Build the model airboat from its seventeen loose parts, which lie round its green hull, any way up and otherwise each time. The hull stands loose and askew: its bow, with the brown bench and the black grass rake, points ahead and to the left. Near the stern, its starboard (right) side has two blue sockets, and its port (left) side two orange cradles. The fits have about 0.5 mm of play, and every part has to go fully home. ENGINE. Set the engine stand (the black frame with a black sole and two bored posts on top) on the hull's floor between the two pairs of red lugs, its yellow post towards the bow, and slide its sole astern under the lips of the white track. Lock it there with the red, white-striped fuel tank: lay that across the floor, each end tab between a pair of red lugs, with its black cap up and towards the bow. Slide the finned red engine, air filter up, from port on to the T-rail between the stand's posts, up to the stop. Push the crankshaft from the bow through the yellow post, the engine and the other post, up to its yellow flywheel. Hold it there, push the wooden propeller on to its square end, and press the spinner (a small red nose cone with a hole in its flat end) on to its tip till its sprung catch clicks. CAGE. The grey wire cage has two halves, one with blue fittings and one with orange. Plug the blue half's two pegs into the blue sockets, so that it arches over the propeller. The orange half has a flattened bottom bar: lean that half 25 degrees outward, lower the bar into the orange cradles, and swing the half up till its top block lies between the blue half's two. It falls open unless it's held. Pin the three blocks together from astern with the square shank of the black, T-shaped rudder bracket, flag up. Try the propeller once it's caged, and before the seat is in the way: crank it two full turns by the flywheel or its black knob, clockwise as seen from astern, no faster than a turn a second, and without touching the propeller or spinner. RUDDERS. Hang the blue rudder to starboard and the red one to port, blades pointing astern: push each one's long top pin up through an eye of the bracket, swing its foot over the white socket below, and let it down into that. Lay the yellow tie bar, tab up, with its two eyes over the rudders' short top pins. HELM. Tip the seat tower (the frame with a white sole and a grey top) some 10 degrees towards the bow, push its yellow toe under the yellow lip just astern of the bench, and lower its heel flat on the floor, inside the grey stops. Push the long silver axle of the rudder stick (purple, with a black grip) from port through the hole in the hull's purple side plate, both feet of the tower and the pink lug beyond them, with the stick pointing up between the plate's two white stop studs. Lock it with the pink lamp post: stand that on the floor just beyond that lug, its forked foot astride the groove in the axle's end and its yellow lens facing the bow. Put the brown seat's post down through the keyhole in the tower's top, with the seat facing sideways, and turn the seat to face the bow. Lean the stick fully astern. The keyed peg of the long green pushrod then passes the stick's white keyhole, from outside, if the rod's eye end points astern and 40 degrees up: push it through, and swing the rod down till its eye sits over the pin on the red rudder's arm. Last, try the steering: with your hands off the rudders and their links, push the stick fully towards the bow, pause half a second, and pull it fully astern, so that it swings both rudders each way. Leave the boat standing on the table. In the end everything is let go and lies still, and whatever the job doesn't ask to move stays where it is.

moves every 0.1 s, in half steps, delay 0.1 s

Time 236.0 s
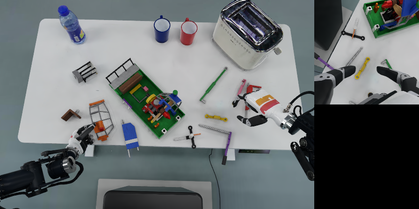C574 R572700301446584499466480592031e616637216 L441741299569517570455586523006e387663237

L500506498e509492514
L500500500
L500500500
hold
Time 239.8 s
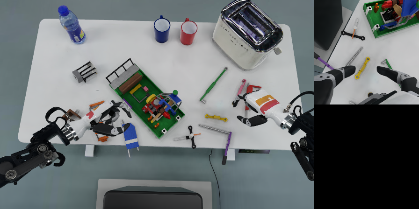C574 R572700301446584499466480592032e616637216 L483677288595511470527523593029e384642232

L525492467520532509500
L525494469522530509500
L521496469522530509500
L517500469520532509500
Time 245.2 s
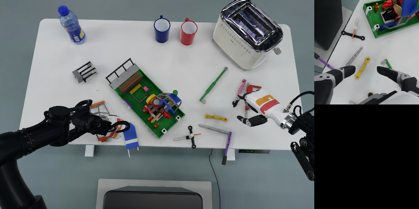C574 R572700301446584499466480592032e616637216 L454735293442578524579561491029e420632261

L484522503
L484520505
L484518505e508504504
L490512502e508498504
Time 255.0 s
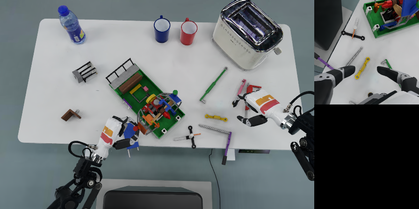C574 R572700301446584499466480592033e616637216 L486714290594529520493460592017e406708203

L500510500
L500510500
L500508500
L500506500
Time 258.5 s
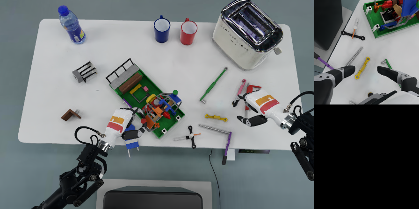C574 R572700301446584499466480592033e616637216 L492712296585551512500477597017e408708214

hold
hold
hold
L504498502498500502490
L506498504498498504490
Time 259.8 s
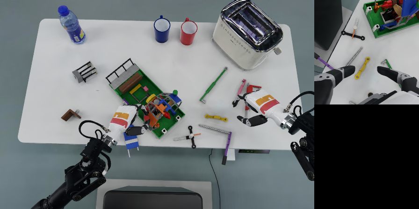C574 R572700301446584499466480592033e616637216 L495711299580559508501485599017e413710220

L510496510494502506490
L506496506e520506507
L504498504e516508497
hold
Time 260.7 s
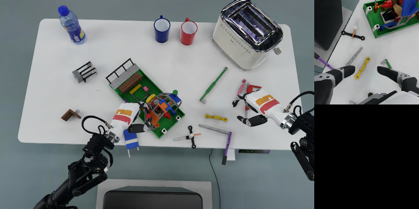C574 R571701300447585497466482592036e616637218 L497711300578562506502488599017e417710223

R461550488478492499508
R464552490478494499500
R459556488476494497500
R461552488478494497500
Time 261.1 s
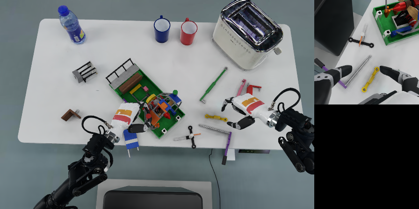C574 R563712298448583480461498592042e613639226 L497711300578562506502488599017e417711223

R462552490480492499500
R459558488478492499500
R461552488478494499500
R461552488478494497500
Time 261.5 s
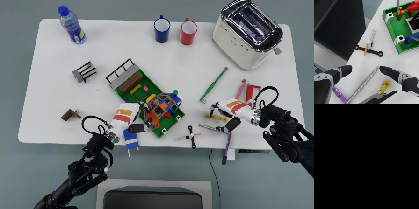C574 R555722296450579465457511589042e608643235 L497711300578562506502488599017e417711223

R464554490478494497500e474536541
R463550488480492499500e476540537
R478530493488496501500
R482524495490496498500
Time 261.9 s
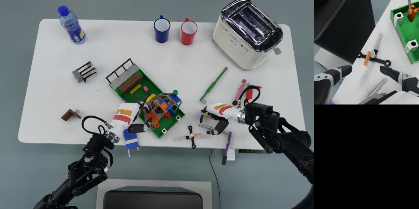C574 R549732294453575453453524585042e603648242 L497711300578562506502488599017e417711223

R482524497490498498500
R480524495490498500500
R484520495492498500500
R488516497494498500500
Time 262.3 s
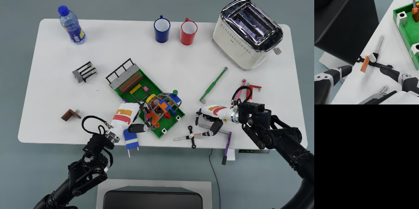C574 R546736293454572448452529583042e600651245 L497711300578562506502488599017e417711223

R490514496494498500500
R490512496494498500500
R490512496494498500500
R490512496
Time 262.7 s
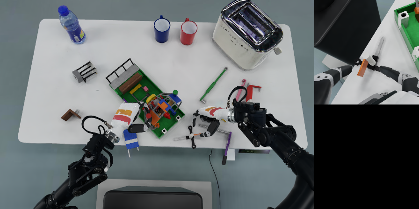C574 R544738292455570445451532581042e598653247 L497711300578562506502488599017e417711223

R494510498496498500500
R496506500
R498502500
hold
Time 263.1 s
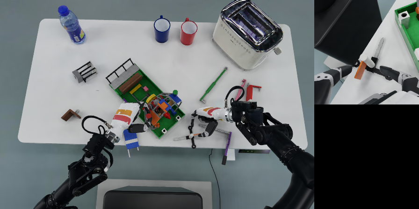C574 R543739292455569443450533580042e597654249 L497711300578562506502488599017e417711223

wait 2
R496510492502500498500
R491518484
R489520480
R489518482
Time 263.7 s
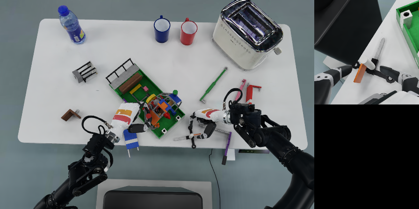C574 R541742290456570444451533580042e597655248 L497711300578562506502488599017e417711223

R489516486
R487516487
R492512490
R496504494
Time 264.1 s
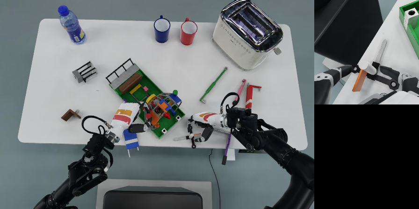C574 R539745288456570444451533580042e597656248 L497711300578562506502488599017e417711223

R500500500500502500460
R500500500500502500460
R500500500500500500482
R498500500500500500492
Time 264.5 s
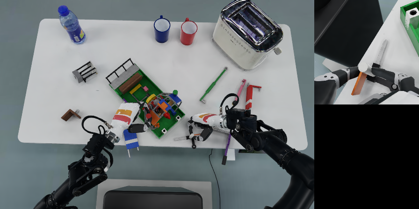C574 R539745288455570444451533581014e597656248 L497711300578562506502488599017e417711223

R500500500500500500492
R500500500500500500492
R500486500
R500474500
R500456504
R500446504
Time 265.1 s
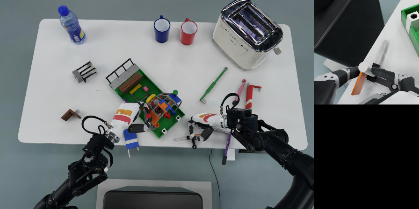C574 R540741287456569443451534580014e598654247 L497711300578562506502488599017e417711223

R498464504
R498486502
hold
hold
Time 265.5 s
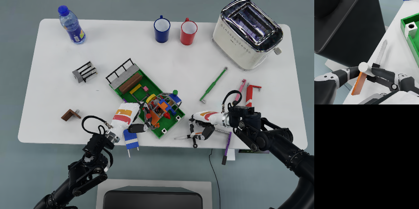C574 R539737287456570444451534580014e600650246 L497711300578562506502488599017e417711223

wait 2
R494476502500514500492
R490456502500530500492
R488444501502534502492
R488444499502534500492
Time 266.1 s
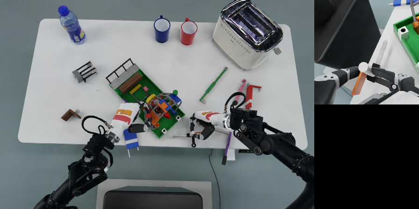C574 R538730288446570452466534588014e603646242 L497711300578562506502488599017e417711223

R486442499502534500492
R486442499502534500492
R486442499502534500492
R486442499502534500492
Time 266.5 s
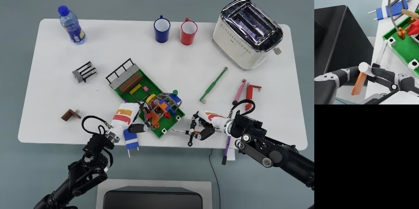C574 R536719288436570468490534594014e607640236 L497711300578562506502488599017e417711223

R486442499502532502492
R486444501502532502492
R486444501502534500492
R484442499502534500492
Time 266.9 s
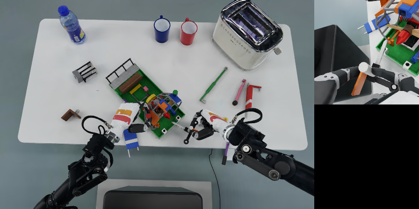C574 R533708288430570486515533593014e608635233 L497711300578562506502488599017e417711223

R482442499502532500492
R482444501502532500492
R482466503502520500492e469454513
R486490507502508498492
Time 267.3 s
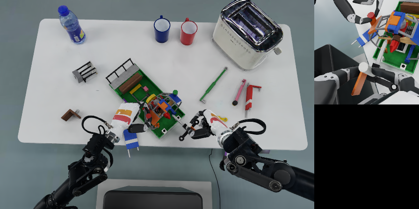C574 R530698288428570502534533588014e605629234 L497711300578562506502488599017e417711223

R488500511502506498492
R488502511500506500492
R490502508500504500492e474474511
R494500506e478476505
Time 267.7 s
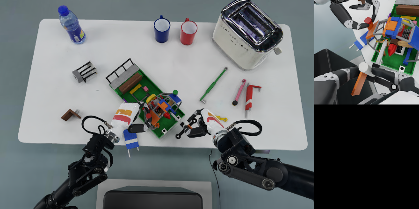C574 R528699289428569504538534586014e601626236 L497711300578562506502488599017e417711223

R500496506
R500498504
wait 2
R498500506
R496500510504502500492
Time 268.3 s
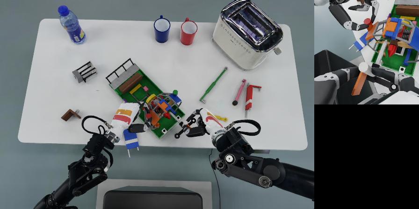C574 R528698290429570505538533586014e599624237 L497711300578562506502488599017e417711223

R492500510
R490500508e476476507
R490500508e472470505
R494498510
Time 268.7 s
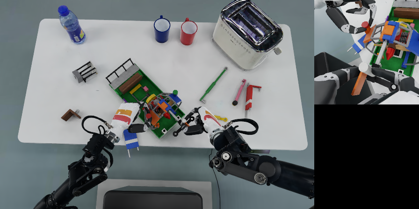C574 R527698292429570506539532586014e596622238 L497711300578562506502488599017e417711223

R492498508
R492500508
R490500510e472476505
R490500510e466472503
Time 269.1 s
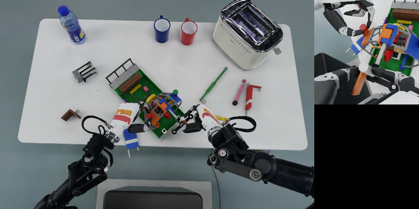C574 R525699293428569506539532586014e593619239 L497711300578562506502488599017e417711223

R493496512
R490498510
R490500510
R490500510e474484503
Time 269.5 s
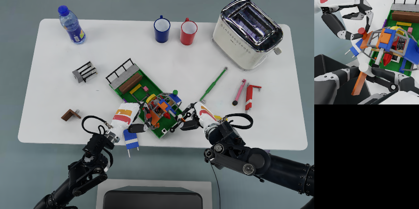C574 R523698296429570507539531587014e588616240 L497711300578562506502488599017e417711223

R490500510e470480503
R492500508
R492500508
R490500510
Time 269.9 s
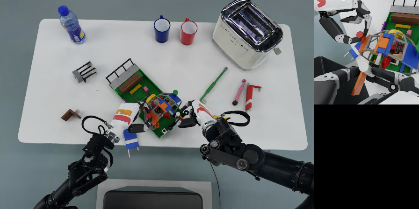C574 R522698297429570507539531587013e584614241 L497711300578562506502488599017e417711223

R492500508
R490500508e476488503
R490500510e472486503
R492500508
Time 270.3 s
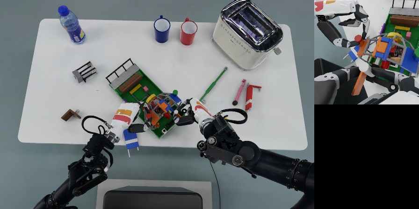C574 R520698299429570507539532587013e582613242 L497711301578562506502488599017e417711223

R500500500
R500500500
hold
hold
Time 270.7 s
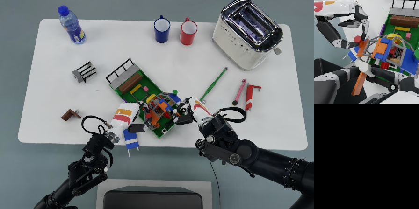C574 R520698300429570507539531587013e580612242 L497711301578562506502488599017e417711223

hold
R498500502502498500492
R494500504506498498492
R492500504
R492500506
R494500506
R494500506e482490501
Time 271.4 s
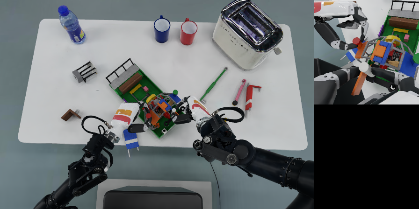C574 R519698301430571508538529588013e578612243 L497711301578562506502488599017e417711223

R494500506e480488499
R496500504
hold
hold
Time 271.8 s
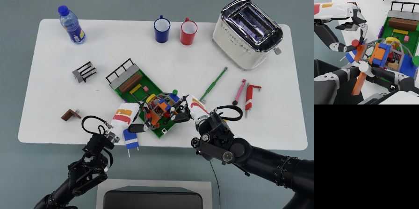C574 R518698301430571508538529588013e576611243 L497711301578562506502488599017e417711223

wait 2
R498500500500500500540 L500500498500500500522
R498500500500500500540 L500500498500500500522
R500500500500500500527 L500500500500500500514
R500498502500500500506
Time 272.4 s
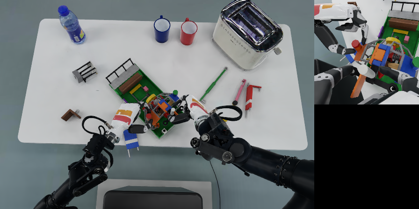C574 R518698301430571508538529588042e576611243 L497711300578562505502488599029e417711222

hold
hold
hold
R512490497 L486488501
R522480497 L474478499
